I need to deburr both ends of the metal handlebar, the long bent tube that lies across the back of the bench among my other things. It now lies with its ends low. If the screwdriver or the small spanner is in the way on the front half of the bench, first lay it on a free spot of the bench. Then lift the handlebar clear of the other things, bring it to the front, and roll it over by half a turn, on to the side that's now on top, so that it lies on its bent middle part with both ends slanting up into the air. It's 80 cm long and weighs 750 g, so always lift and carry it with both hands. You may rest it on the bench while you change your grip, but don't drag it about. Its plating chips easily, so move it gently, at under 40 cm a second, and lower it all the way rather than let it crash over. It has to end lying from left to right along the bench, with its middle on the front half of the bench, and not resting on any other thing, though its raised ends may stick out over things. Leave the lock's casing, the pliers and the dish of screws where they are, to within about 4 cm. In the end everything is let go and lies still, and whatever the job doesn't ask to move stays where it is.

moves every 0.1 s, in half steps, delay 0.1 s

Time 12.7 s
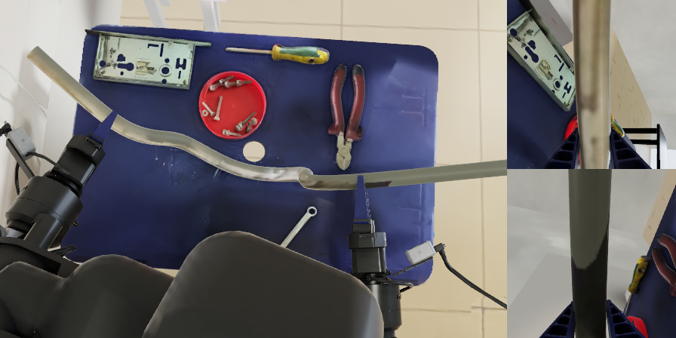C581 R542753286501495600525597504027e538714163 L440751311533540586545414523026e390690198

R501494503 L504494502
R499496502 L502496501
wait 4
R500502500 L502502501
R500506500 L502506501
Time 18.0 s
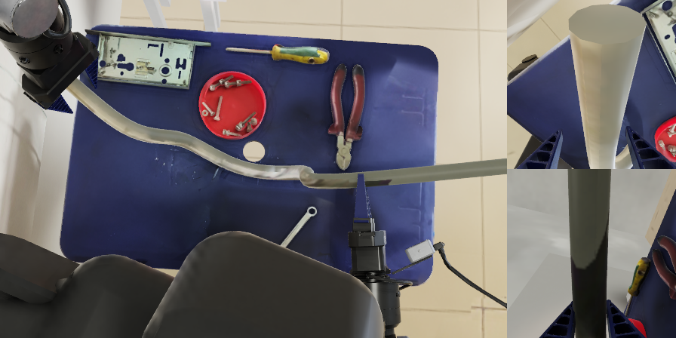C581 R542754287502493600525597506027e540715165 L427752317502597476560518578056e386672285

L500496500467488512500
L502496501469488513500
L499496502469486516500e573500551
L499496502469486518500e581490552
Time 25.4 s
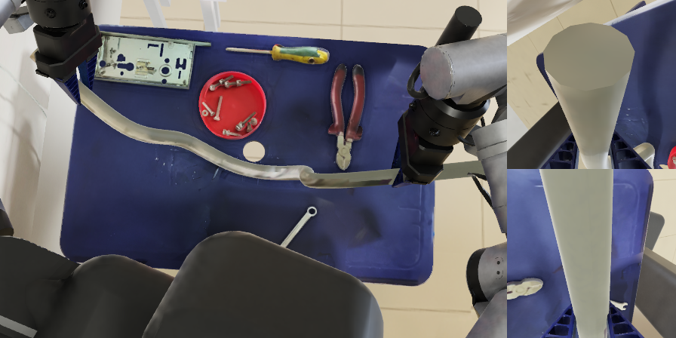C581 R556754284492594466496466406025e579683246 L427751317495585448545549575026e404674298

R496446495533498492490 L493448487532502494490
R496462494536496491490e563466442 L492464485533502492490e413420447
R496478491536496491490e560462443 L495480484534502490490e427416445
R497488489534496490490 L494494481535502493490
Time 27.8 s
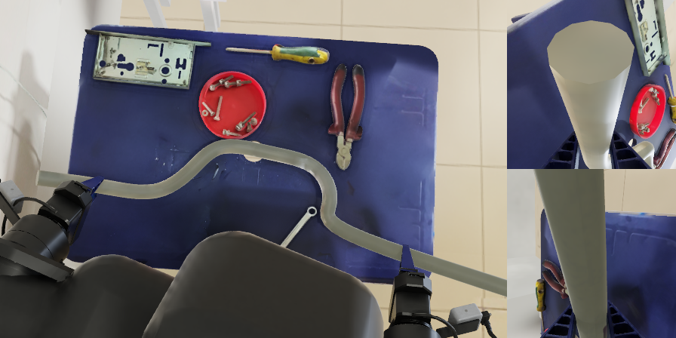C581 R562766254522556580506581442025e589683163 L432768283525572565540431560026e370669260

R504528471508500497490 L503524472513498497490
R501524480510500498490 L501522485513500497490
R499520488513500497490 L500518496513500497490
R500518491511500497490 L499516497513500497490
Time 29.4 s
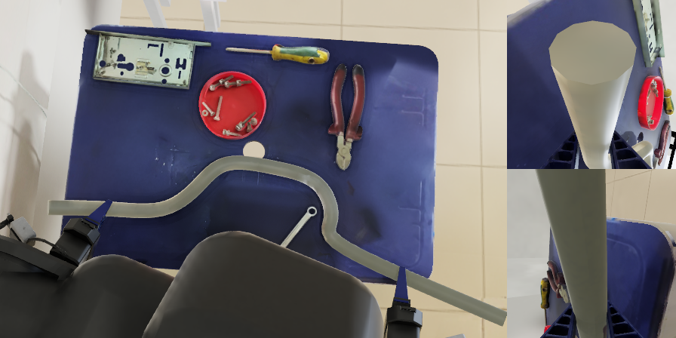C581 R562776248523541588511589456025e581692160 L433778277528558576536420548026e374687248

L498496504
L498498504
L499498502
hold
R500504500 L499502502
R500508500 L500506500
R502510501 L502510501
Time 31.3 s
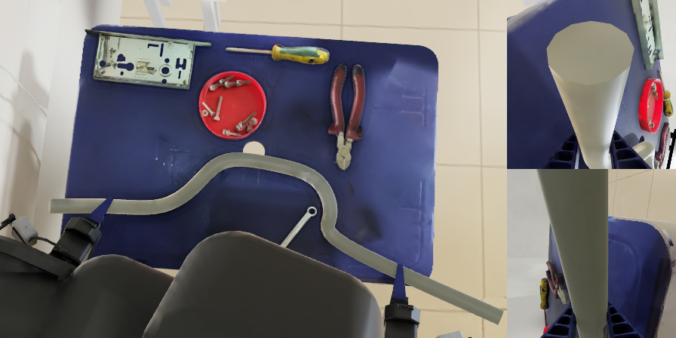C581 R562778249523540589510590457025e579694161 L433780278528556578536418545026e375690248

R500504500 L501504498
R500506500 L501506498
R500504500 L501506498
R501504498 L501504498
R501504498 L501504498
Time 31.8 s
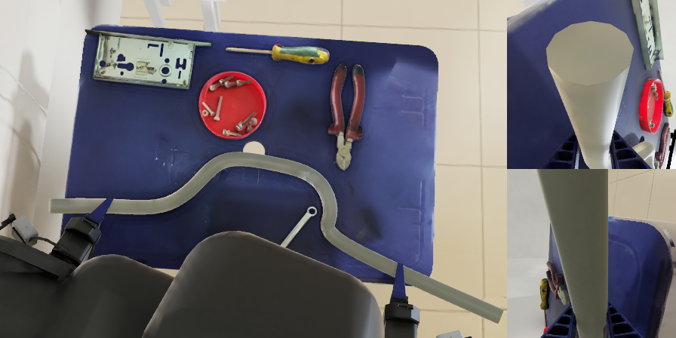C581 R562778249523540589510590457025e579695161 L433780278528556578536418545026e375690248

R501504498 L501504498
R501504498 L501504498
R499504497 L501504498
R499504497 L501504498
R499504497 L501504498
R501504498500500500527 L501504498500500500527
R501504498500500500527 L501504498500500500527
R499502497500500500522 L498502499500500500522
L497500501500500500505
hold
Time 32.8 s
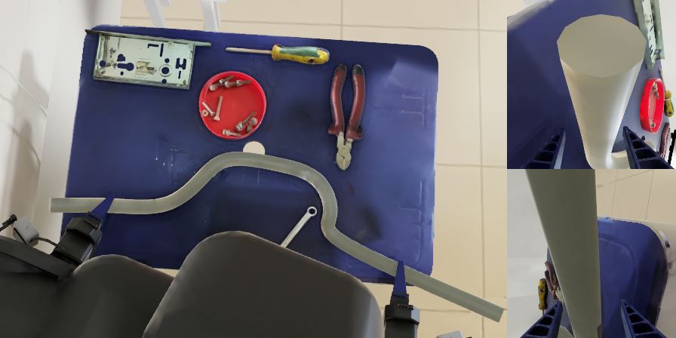C581 R562779249523540589511590457050e579694161 L433781278528556578536418545051e375690247

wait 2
R495484475500498500500 L491480478500502500500
R487470451499496502500 L484462456499504497500
R484472443 L481462445
R483454446498486508500 L483446449492512494500
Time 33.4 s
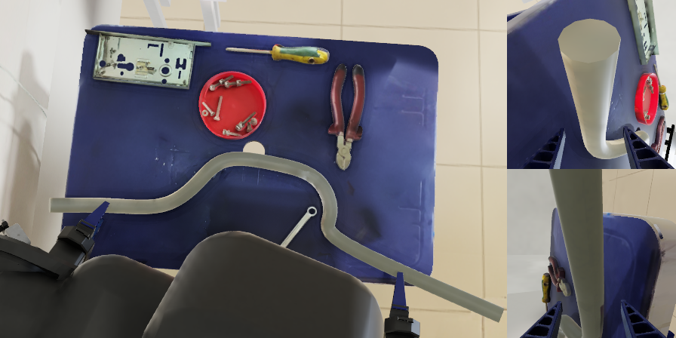C581 R560775241521540589511590457050e583687159 L430775272530555578536418544052e372684248

R483436446497474514500 L486426448488524487500
R488430449495468513500 L482422451485528486500
R483432453495468513500 L486424452485528486500
R491462473496482507500 L491456473492516494500
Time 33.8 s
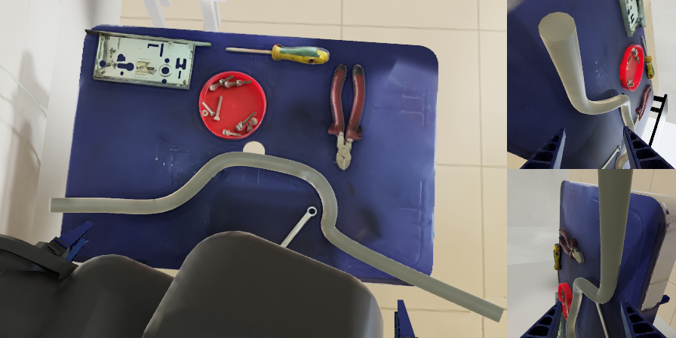C581 R557761231498543590511590458050e591674159 L428759262550557565536418545052e368671252

R497490492 L496490491
hold
hold
hold
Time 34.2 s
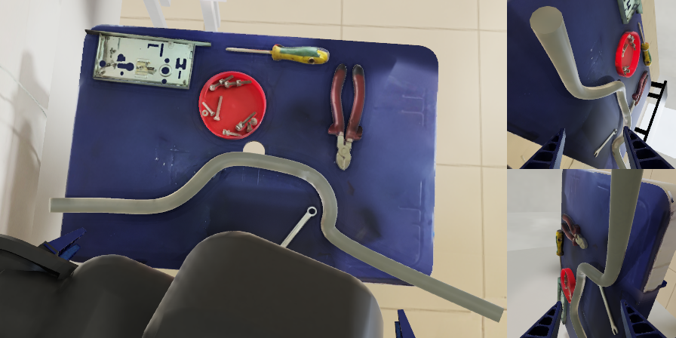C581 R557759230496543590511590457050e593669161 L427758262551558563536418545052e368666254

hold
hold
hold
hold
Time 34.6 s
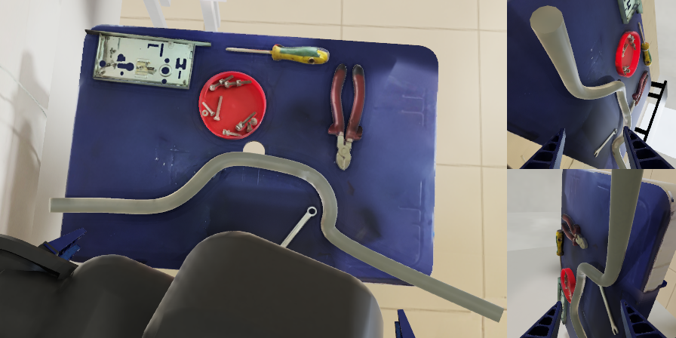C581 R557759230496543590511590457050e593669161 L427758262551558563536418545052e368666254

hold
hold
hold
hold
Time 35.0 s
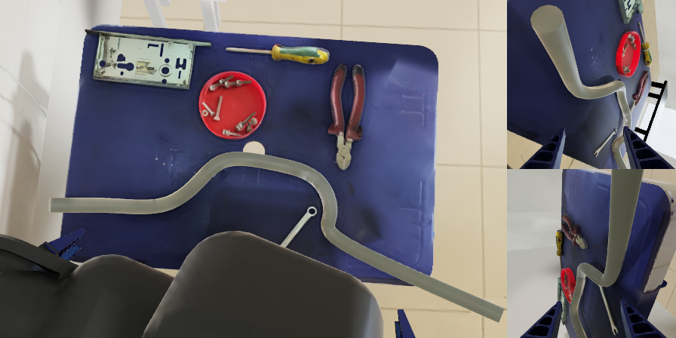C581 R557759230496543590511590457050e593669161 L427758261551558563536418545052e367666254

hold
hold
hold
hold
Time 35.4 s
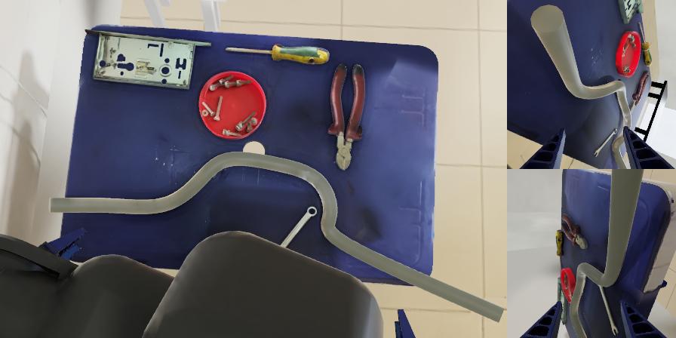C581 R557759230496543590511590457050e593669161 L427758261551558563536418545052e367666254

done
